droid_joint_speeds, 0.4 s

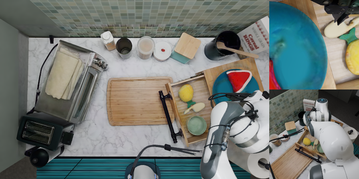R joints -21 6 -20 -115 3 121 -42, 437 -366 222, 3 2 -100, 1 100 2, 0. Camera 496 34 1071, 4 1 -100, 0 -100 -1

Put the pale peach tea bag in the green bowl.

[-0.12, 0.00, -0.09, -0.01, 0.01, 0.03, -0.45, 1.00]
